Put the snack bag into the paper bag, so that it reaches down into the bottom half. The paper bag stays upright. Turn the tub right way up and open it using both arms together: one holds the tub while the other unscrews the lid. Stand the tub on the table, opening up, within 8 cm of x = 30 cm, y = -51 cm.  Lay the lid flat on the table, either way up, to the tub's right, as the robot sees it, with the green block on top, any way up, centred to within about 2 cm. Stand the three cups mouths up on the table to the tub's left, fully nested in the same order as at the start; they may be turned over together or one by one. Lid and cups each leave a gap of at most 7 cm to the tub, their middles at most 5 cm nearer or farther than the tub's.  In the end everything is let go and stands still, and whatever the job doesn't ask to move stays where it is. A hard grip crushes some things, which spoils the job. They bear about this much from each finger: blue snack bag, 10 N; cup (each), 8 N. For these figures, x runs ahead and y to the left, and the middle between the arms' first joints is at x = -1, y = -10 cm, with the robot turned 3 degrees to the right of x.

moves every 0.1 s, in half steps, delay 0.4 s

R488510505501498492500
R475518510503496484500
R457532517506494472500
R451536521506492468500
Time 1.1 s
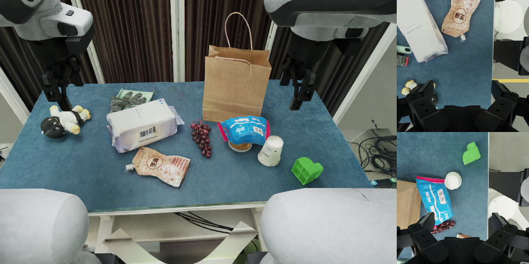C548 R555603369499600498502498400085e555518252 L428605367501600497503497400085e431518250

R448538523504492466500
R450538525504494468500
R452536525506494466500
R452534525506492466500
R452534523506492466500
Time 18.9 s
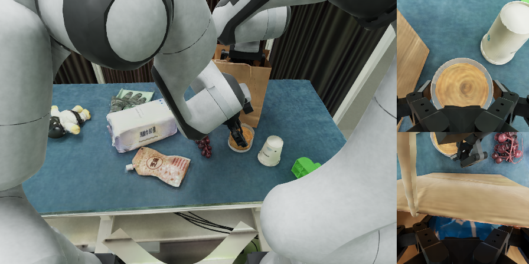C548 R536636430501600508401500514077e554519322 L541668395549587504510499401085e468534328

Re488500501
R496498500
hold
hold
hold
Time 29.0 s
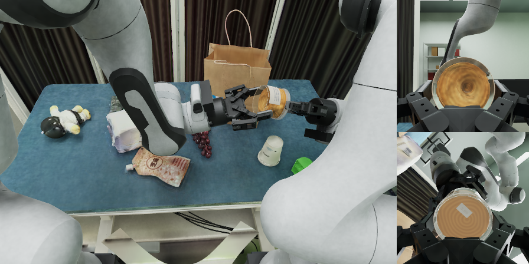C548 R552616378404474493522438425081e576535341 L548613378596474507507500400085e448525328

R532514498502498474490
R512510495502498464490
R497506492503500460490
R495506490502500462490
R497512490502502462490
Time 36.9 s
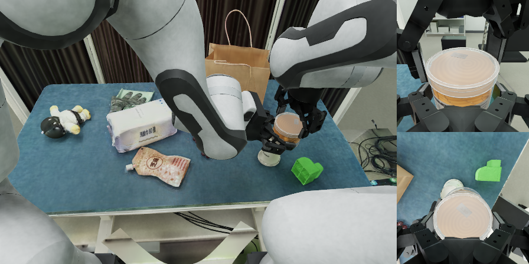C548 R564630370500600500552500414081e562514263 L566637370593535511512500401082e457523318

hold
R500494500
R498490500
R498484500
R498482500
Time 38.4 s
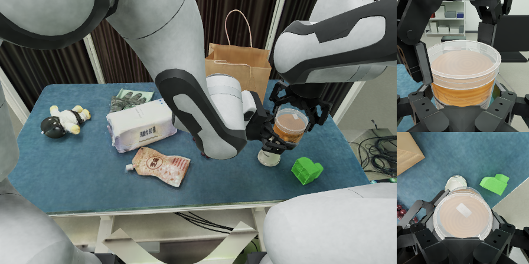C548 R564626370500600500577500436081e565516260 L566637370593535511512500401082e457523318

R510480499500502500490
R516460497500504500490
R542466495500510500490
R563488492498512500490
R575510493498514500490
R570506497500514500490
R568502496500514498490
R571504495500514500490
R571506495500514500490
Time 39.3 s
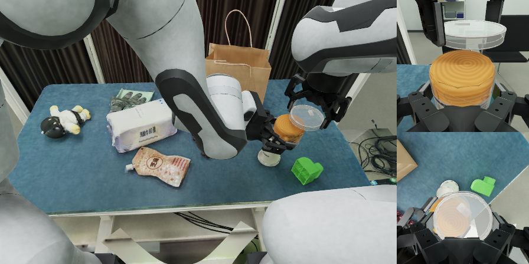C548 R574621368500600499571500430081e564517256 L566637370593535511512500401082e457523318

R570504497500514500490
R570506497500514498490
R572506497500516500490
R571512495500514500490
R571514495500514500490
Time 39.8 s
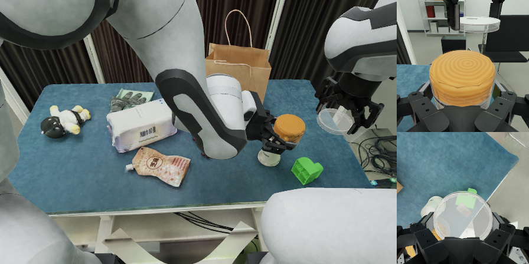C548 R591622366500600500560500420081e563516258 L566637370593535511512500401082e457523318

R566524496500514498490
R564530496500512500490
R558542498500510500490
R554546498500510500490
R542556499500508500490
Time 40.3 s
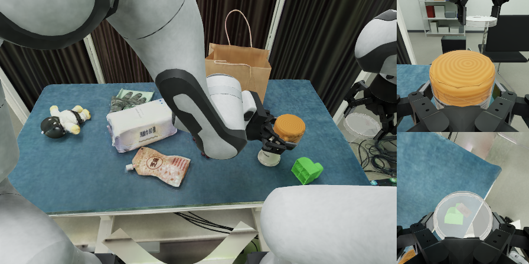C548 R609625364500600500548500412081e563514265 L566637370593535511512500401082e457523318

R532562500500506500490
R520568501
R512570503500502500490
R506570502
R506570504
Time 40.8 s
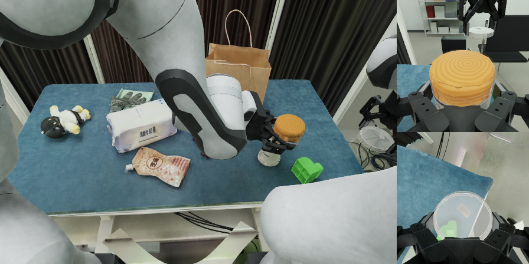C548 R622637362500600499539500408081e566512279 L566637370593535511512500401082e457523318

R504570504
R502572504
R504568502
R504560504
R504542504
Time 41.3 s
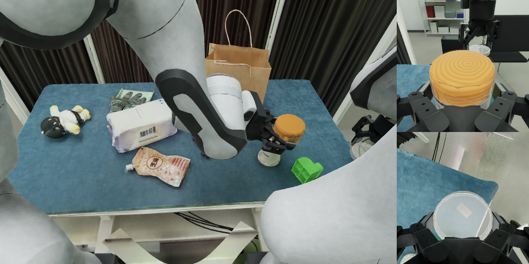C548 R624654362499600499538499407081e569513298 L566637370593535511512500401082e457523318

R506532504
R504526502
R504528502
R504524502
R504518504
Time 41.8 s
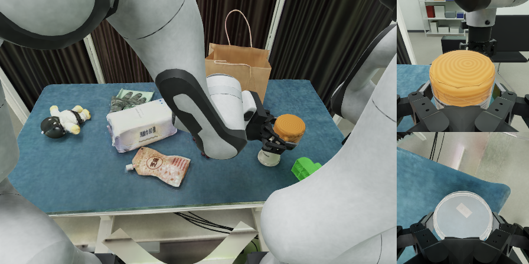C548 R624669362499600499538499408081e569518318 L566637370593535511512500401082e457523318

R506510502
R504510502
R504512500
R504516500
R506516502
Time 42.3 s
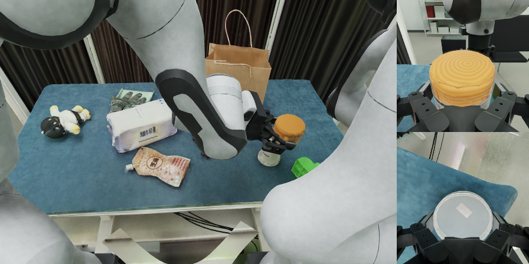C548 R624675362499600499538500407081e570521324 L566637370593535511512500401082e457523318

R504510502
R504504502
hold
hold
hold
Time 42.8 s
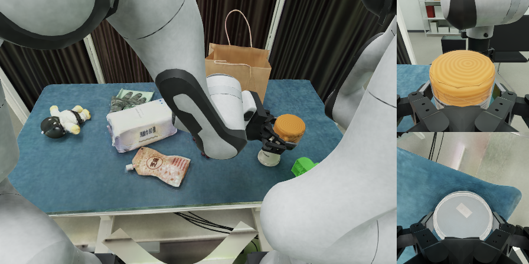C548 R624678362499600499538500407081e571523326 L566637370593535511512500401082e457523318

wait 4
R502500500500500498514
hold
hold
hold
R498478500
R500458500
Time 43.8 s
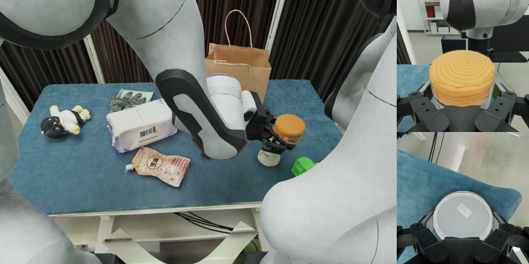C548 R625678363500600499538499408083e571523327 L566637370593535511512500401082e457523318

R496436500
R496430496
R484428495498502504500
R472428496498500506500
R454442497497500510500
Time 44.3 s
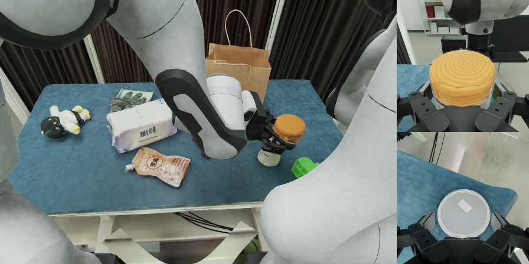C548 R625673363501600500538499408085e570520322 L566637370593535511512500401082e457523318

R444460494495500510500
R436484496493500512500
R434492500493500512500
R434498500495500512500
R436500500497500512500
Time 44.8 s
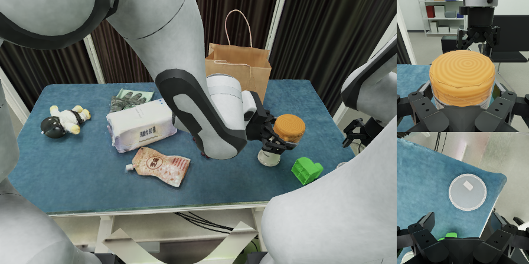C548 R618656363495600498538501407085e569513299 L566637370593535511512500401082e457523318

R460500499497500508500
R468500500498500506500
R468498500498500506500
R460500499497500508500
R470500500
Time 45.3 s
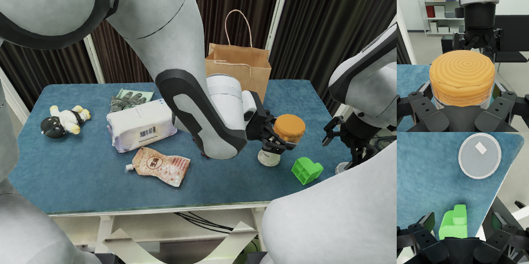C548 R602655362485599494538500408085e568512293 L566637370593535511512500401082e457523318

R480500499500502504500
R480498499500500504500
R482498501498500504500
R484498501
R486498501500500504500
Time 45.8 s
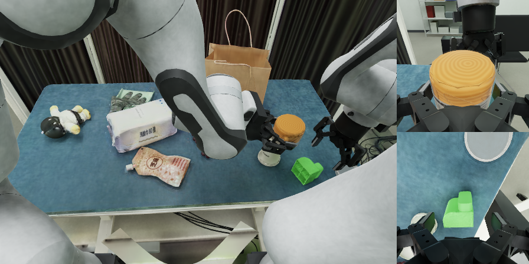C548 R594655362480598492538500407085e567512292 L566637370593535511512500401082e457523318

R484500499
R486500499
R492500499
hold
hold
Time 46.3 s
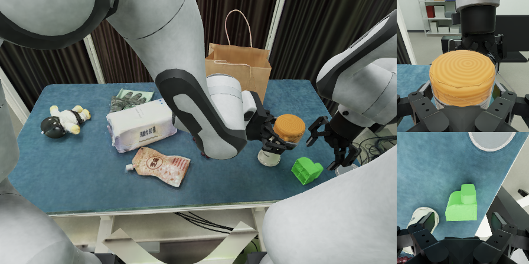C548 R590655362477597491538500407085e567512292 L566637370593535511512500401082e457523318

hold
R498512500498498500491
R494526500498496500491
R492536501500496500494
R494536502
R494530500
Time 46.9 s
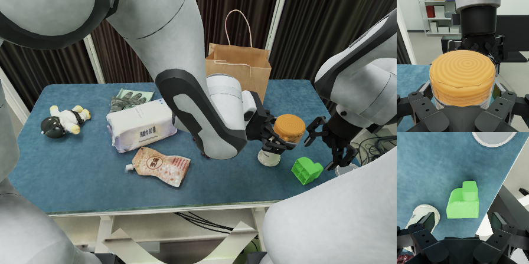C548 R588655362476597491538500407084e567512292 L566637370593535511512500401082e457523318

R496526498
R498516502
R498514500
R498514500
R496518500
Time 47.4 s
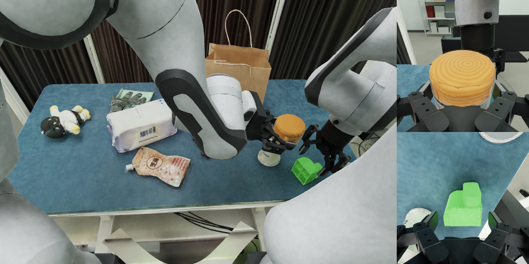C548 R587663361476597490540500408076e565513301 L566637370593535511512500401082e457523318

R496516500
R496514500
R498514500
R498512500
R498506500
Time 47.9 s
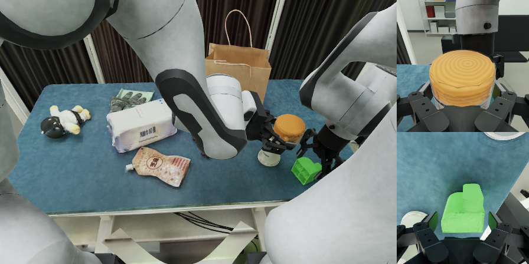C548 R586667361476597490540500408076e564514307 L566637370593535511512500401082e457523318

R500500502
hold
hold
R502500502500498500464
R500500500500498500464
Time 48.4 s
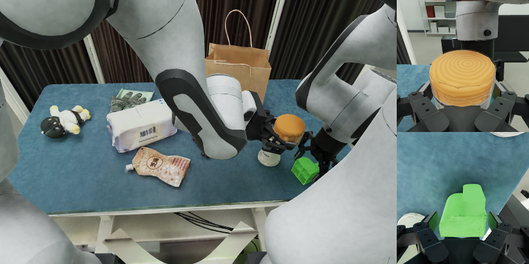C548 R585669361476597490540500408076e562514310 L566637370593535511512500401082e457523318

R500500500500500500468
R500502500498500500477
R500502498498500500482
R500502498500498500482
R500480498500500500482
R500458498
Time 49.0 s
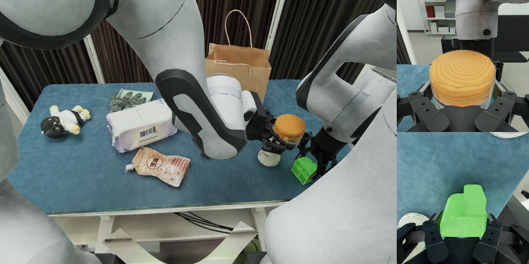C548 R585669361476597490540500408058e563514309 L566637370593535511512500401082e457523318

R516438501500504500490
R534436498500508502490
R530462496500506500490
R536482500500510500490 L520506493
R544494503498514498490 L541512487
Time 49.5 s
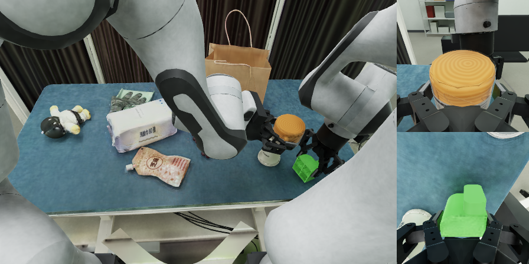C548 R585664362476597490540500408058e564513304 L566637370593535511512500401082e458523318

R566494504500516500490 L559520480
R566492504500516502490 L561520480
R560496502500516502490 L561518482
R560498504500516500490 L561516482
R562496506500516500490 L561518480
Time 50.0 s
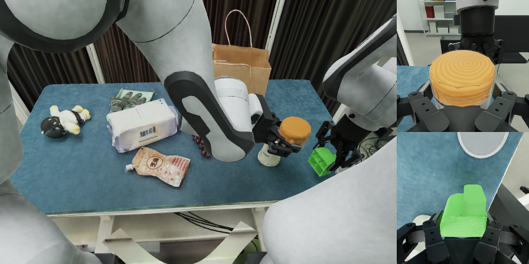C548 R596656361476597492530500404058e568512295 L572638368593534511512499401082e460525319

R560496504500514500490 L559518482
R536498502500508500490 L537512490
R524498502502506502490 L530508494
R520498501502508502490 L526506496
R530496502500506500490 L535510488
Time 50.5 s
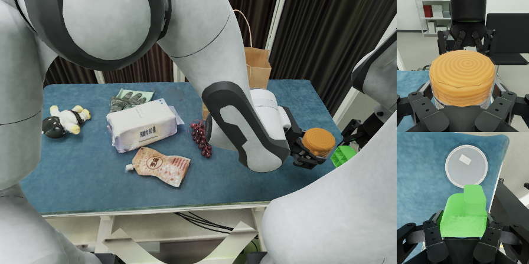C548 R613655362475597496514500401058e569513302 L588643362593535511512499401082e469531323

R520498501500504500490 L529510490
R506498504 L518504497
L514502499
L514504495
L514506495
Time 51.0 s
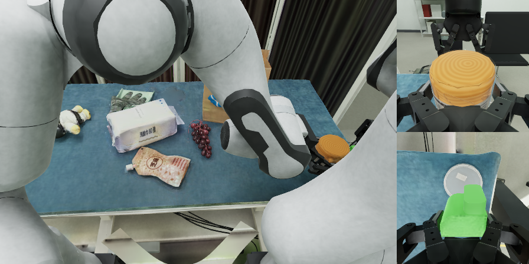C548 R620655362474597498508500400058e569514306 L597646359593535511512499401082e475536324

L512504499
L512502499
L512502497
L508502497
hold
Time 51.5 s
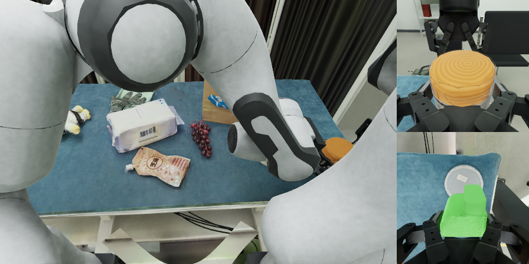C548 R620655362474597498507500400058e569514307 L600647358593535511512499401082e477538324

hold
hold
hold
hold
R500514500 L498520502
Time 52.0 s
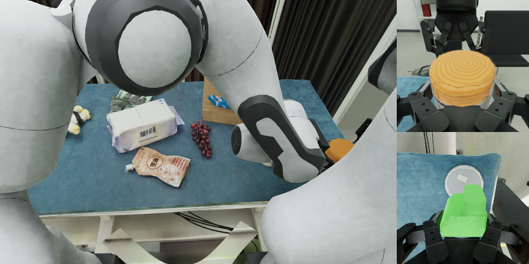C548 R620655362474597498507500400058e569515307 L602648358593535511512500401082e479540325

R500528500 L498540500
R502538498 L500560500
R502536502 L504564500
R502526504 L504558502
R502520502 L502550502
R502516500 L502536500
R502514500 L502528500
R502514500 L502524500
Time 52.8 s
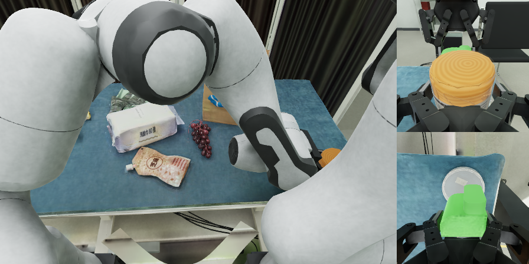C548 R620661362474596498507500400058e569517314 L602660358593535511512500401082e482546327

R502512500 L502522502
R500510502 L502518500
R502508502 L502514500
R502506500 L500512498
L500514500
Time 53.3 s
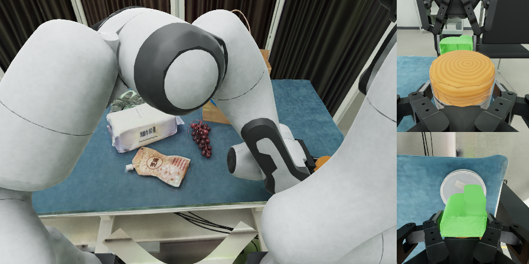C548 R620665362474596499507500400058e569518318 L602669358593535511512500401082e485552330

L502516500
L502512500
L502506500e497508510
Le495504510
hold
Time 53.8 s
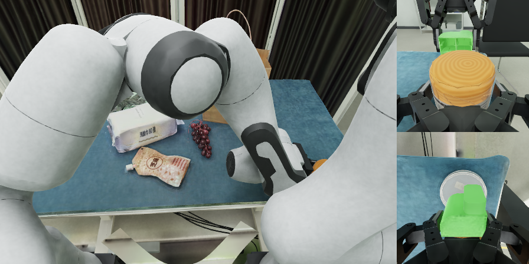C548 R620666362474596499507500400058e569519320 L602672358593535511512500401082e486554330

hold
hold
hold
hold
hold
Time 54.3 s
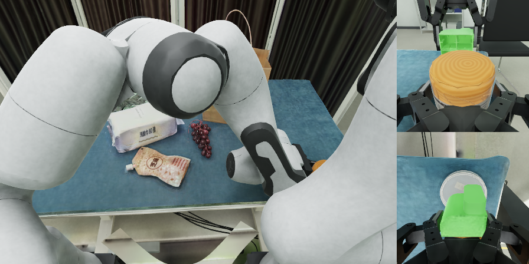C548 R621666362474597499507500400058e569519320 L602674358593535512512500401082e486556332

R500500500500500500527 L500500500500500500514
R500500500500500500527
R500500500500500500527
R500500500500500500519
R504482500500500500510 L486480499
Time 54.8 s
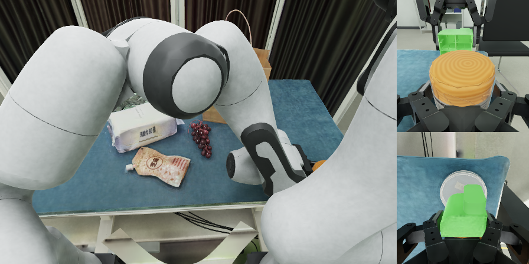C548 R621666362474597499507500400058e569519320 L602674358593535511512500401082e486556332

R508466501 L472456496
R510458501 L472432496
R506464498 L482426497
R506472498 L492430495
R502480500 L492454495
